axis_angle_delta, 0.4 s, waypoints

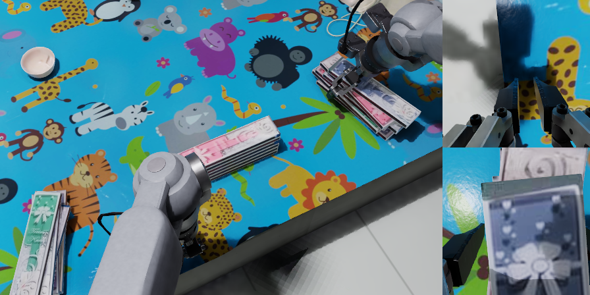R 638 -374 18, 33 6 -94, 23 -97 1, 91. L 442 86 22, 0 -13 -99, 100 1 0, 15. Camera 100 200 1015, 45 -23 -86, -45 -89 0

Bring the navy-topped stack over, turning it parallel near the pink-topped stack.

right position: -11.0 -2.1 -0.3; rotation: -0.15 0.99 0.03 9.0; gripper: 10.0
left position: 0.0 0.0 0.0; rotation: 0.47 -0.11 0.88 0.1; gripper: 1.4
